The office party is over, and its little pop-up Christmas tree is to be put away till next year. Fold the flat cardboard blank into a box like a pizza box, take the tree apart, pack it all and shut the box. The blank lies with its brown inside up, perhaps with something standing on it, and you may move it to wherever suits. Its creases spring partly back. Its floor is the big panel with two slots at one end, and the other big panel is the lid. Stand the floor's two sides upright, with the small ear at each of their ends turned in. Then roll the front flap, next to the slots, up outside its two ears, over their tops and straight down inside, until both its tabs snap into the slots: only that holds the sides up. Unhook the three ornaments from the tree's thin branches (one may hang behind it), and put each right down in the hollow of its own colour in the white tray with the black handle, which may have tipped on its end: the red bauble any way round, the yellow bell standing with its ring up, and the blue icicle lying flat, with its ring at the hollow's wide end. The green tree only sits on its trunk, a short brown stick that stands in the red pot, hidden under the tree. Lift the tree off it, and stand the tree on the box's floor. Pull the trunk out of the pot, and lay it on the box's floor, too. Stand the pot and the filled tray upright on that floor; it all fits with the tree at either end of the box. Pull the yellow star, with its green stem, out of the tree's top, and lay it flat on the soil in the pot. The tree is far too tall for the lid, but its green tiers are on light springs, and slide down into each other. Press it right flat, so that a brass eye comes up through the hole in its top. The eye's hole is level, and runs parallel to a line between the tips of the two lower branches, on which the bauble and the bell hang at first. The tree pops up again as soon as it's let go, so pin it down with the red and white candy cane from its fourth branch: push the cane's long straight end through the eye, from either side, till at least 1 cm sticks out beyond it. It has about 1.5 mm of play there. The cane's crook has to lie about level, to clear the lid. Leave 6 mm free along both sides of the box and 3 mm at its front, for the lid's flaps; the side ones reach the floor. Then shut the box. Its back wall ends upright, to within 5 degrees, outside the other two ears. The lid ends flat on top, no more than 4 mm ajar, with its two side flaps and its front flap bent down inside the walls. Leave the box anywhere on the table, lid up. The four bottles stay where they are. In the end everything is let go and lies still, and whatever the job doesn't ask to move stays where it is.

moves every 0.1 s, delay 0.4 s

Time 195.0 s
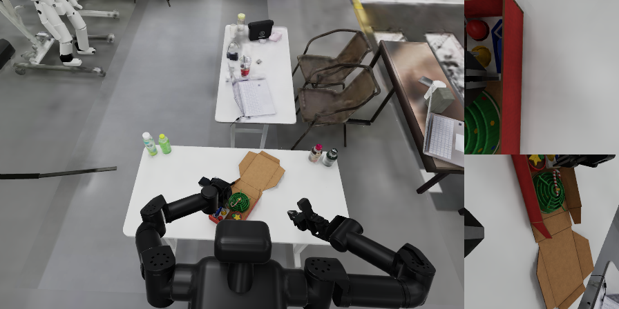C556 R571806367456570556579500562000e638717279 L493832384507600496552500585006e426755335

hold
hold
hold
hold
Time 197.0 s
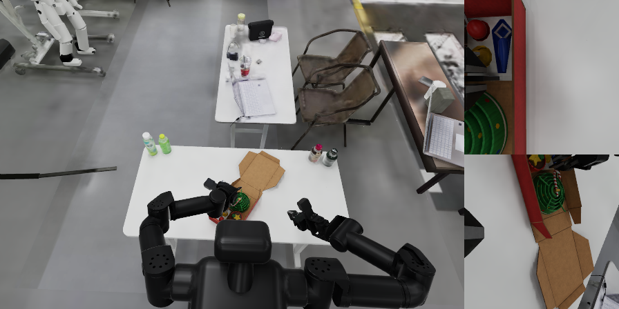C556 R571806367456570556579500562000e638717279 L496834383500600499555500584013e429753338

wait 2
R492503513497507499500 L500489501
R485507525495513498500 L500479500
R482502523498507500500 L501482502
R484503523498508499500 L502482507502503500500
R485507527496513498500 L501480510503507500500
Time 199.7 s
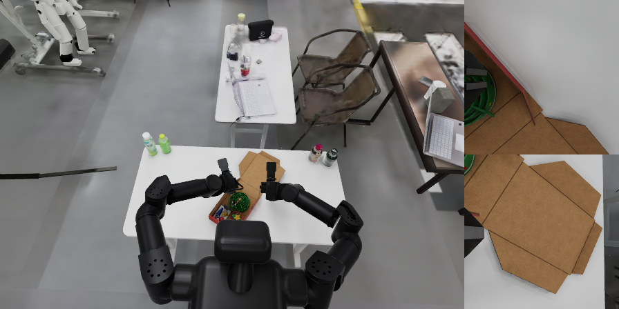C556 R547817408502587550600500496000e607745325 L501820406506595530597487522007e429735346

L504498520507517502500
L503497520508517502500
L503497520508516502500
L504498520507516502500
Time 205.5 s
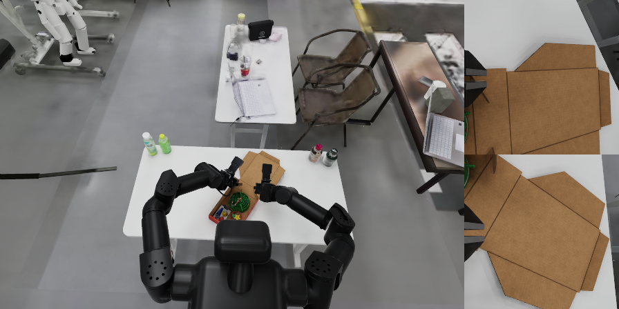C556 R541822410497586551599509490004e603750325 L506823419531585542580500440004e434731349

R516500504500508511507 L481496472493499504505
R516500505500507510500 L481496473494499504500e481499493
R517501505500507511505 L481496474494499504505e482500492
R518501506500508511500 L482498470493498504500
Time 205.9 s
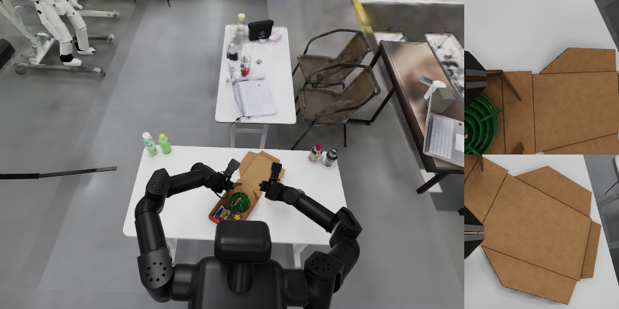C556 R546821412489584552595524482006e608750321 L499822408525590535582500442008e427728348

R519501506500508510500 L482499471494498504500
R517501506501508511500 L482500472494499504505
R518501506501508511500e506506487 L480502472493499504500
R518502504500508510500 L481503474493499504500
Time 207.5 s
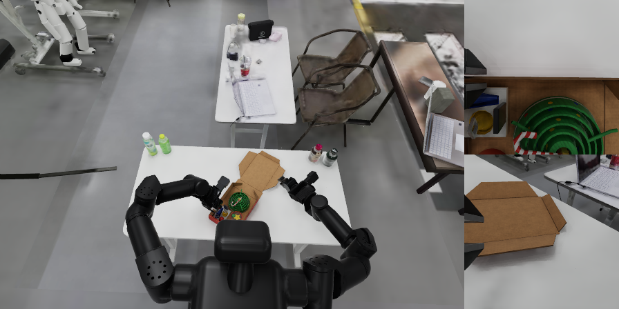C556 R570822419463566566547574452023e616754306 L481835384508599514585501447003e419732344

R502509501500504506505
R501508500500504505500
R500507501500503505500
R501508500500503505500
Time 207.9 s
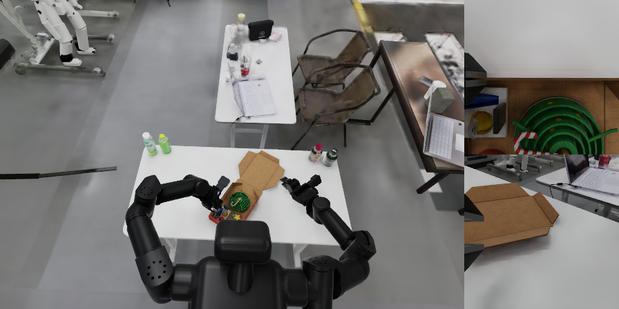C556 R571825420462562568538578451029e615756305 L481835384508599514585501447003e419732344

R501505501500503503500
R500503500
hold
hold
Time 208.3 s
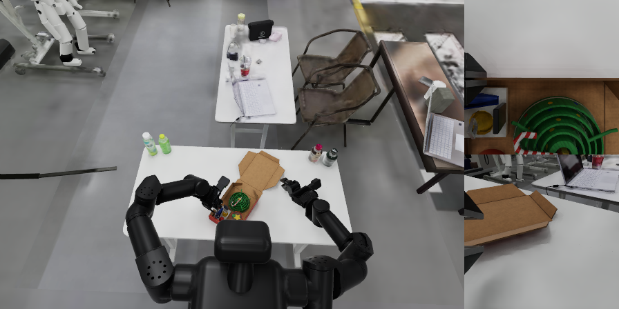C556 R572828420460559570530581449030e614758305 L481835384508599515584501446003e419732344

hold
R497508503
R493516506
R490520507
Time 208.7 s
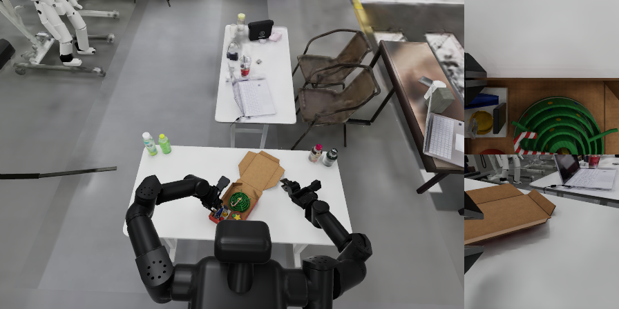C556 R572828420461559571529581449030e612759305 L481835384508599515584501446003e419732344

R490519508500499500500
R490512508
R489506509
R488501510
R487500509
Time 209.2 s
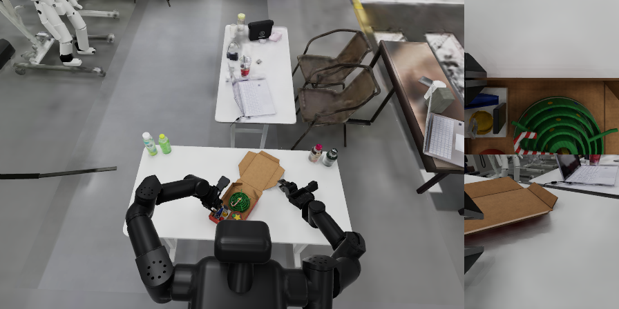C556 R568836422460559570529581449030e608761308 L481835384508599515584501446003e419732344

R488498509
R489499509
R491495505507497496500
R493492501513494492500
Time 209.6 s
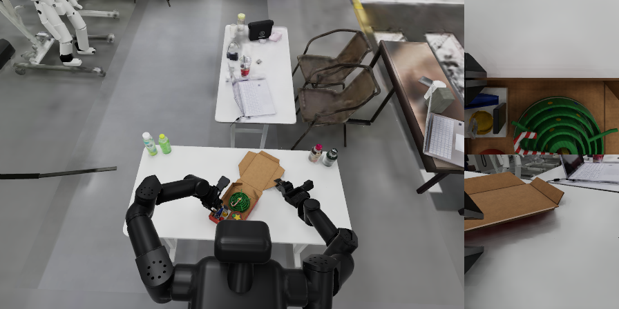C556 R564838425460559570529581449030e603763312 L481835384508599515584501446003e419732344

R494492498514494491500
R494494497514494490500
R493493496514494490494
R492493496514494491494
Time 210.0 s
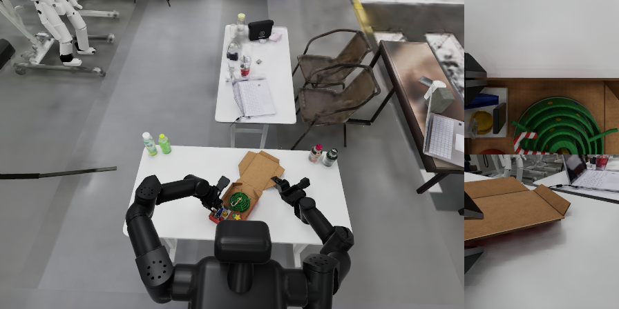C556 R560836428461554574536583458030e601763313 L481835384508599514585501447003e419732344

R493491495512494492488
R495490494508495492491
R497487495507496491487
R497487495508496491491e506501492
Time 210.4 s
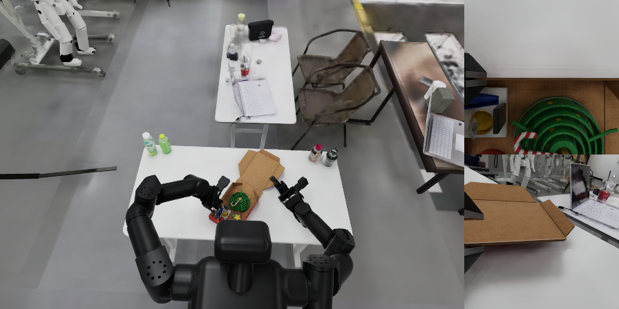C556 R558832427462544581551583479026e603764310 L481835384508599514585501447003e419732344

R495485492509495490495e507501489
R494484489510496489500
R493482487511496488500
R492483486510495488500
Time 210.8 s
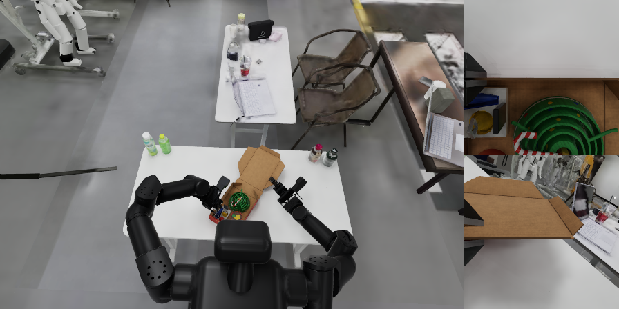C556 R556828425462539584563577492011e605764308 L481835384508599514585501447003e419732344

R492484486510495488500
R493483487511496487500
R492487486510497487500
R491491485510497488500
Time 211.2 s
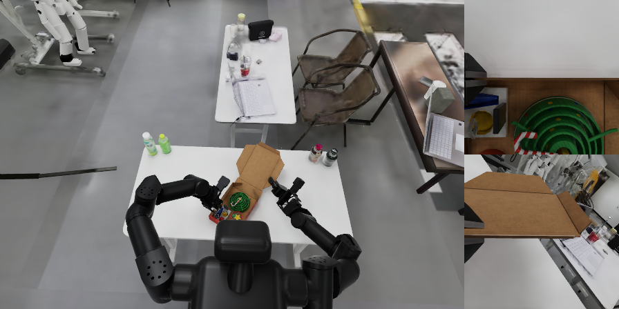C556 R554820421464533587576565507010e609763304 L481835384508599514585501447003e419732344

R490493484510497488500
R490493483509498487500
R490493484510498487500
R490492484510497487500
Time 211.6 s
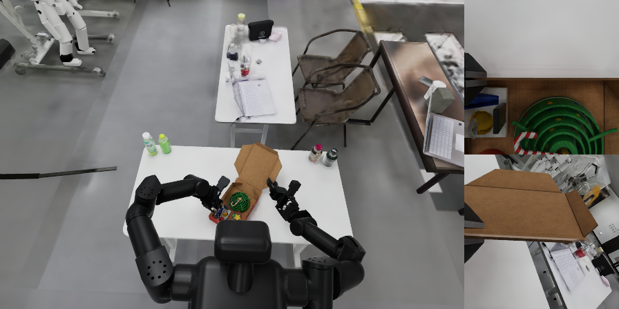C556 R551814416466527590586547519010e611762301 L481835384508599514585501447003e419732344

R492497486510499489500
R493500488512500492500
R493504488512501493500
R493505488511501493500
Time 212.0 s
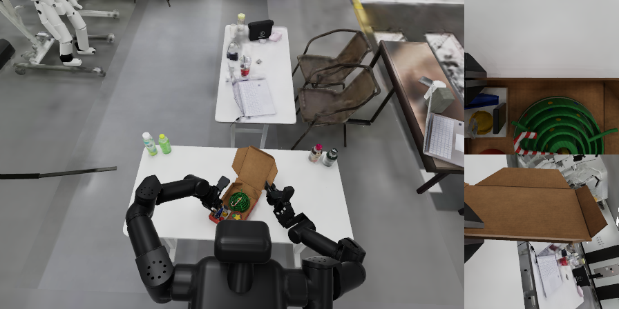C556 R547811410468520593593525527010e611763300 L481835384508599514585501447003e419732344

R494504490510501493500
R495504492509501494500
R496504493507501495500e489510495
R496504493507500495500
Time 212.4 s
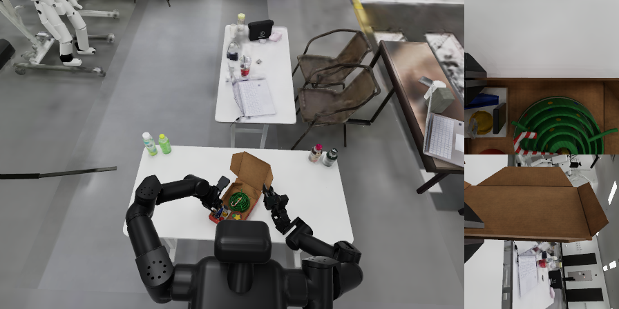C556 R544810406471507595595509529010e608766298 L481835384508599514584501447003e419732344

R497503494507501496500
R497502494507501496500
R497502496505500497500
R499502499
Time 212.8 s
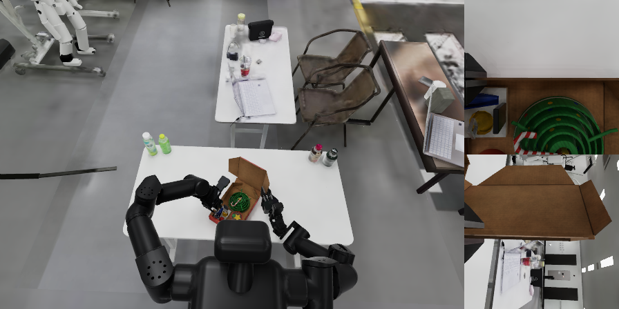C556 R542810402471497596596497528010e604770298 L481835384508599514584501447003e419732344

hold
hold
hold
hold
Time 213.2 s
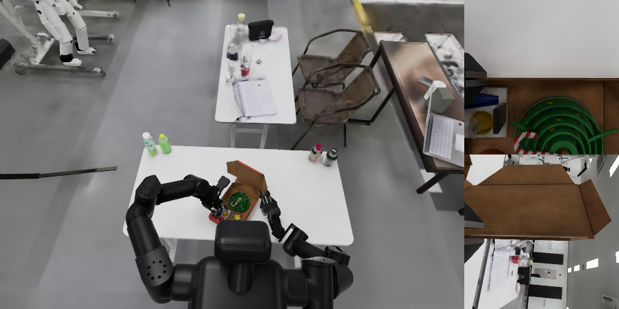C556 R541811401472492596596492527010e601772297 L481835384508599514584501447003e419732344

R500500500500500500495
R500500500500500500495
R500500500500500500495
hold
hold
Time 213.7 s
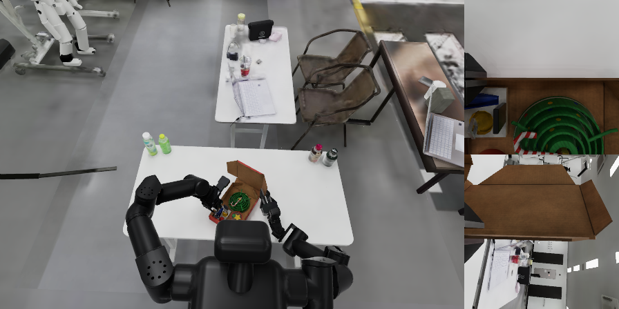C556 R541811401472492596596491527007e601772297 L481835384508599514584501447003e419732344

hold
R497497495501500499507
R494494491502500499500
R493493488502500499500
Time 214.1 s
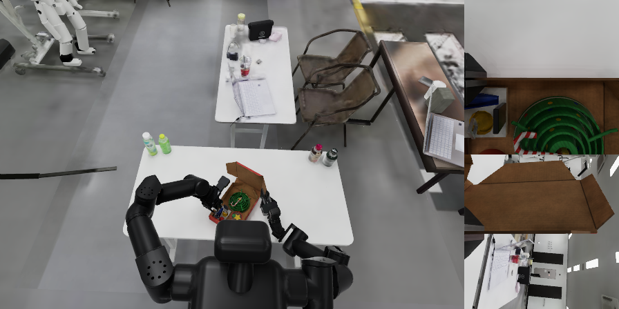C556 R541811401472492596596491527003e601772297 L481835384508599514584501447003e419732344

R493494488502500499500
R493496488502500499500
R494497490
R495498492501499499500
R497499495
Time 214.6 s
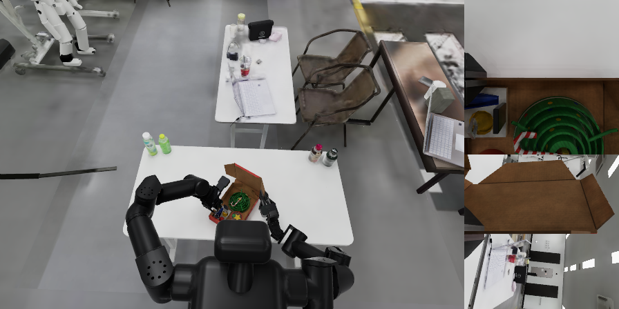C556 R539809397472489596596489526003e602772296 L481835384508599514584501447003e419732344

R497500495
R496500494501500499500
R496500492
R496500493501500500500
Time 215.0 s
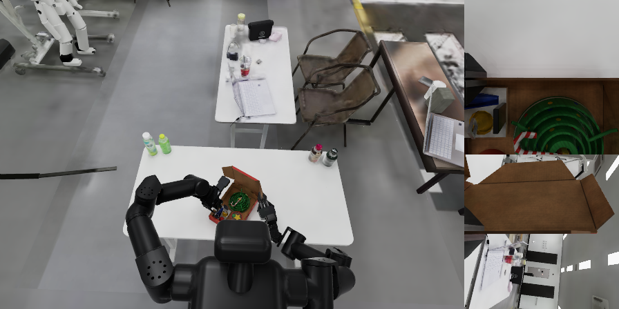C556 R537808394472488595596487527003e603772295 L481835384508599514584501447003e419732344

R497500495
R499500498
hold
hold
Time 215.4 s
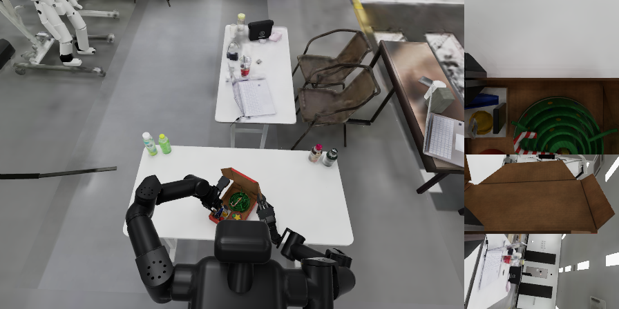C556 R536808392472487595595486526003e603772294 L481835384508599514584501446003e419732344

L500500500500500500516
L500500500500500500516
L500500500500500500513
hold
hold
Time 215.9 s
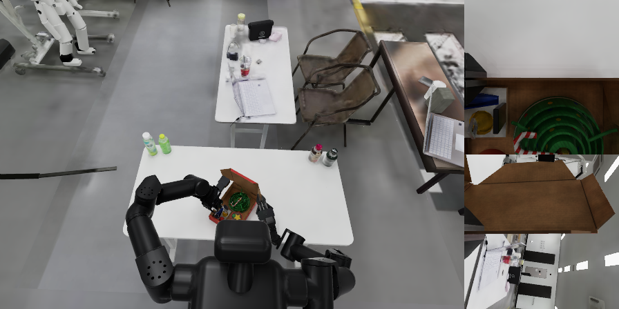C556 R535808392472487595595486526003e603772294 L481835384508599514584501446005e419732344

hold
hold
L500493500
L500487500
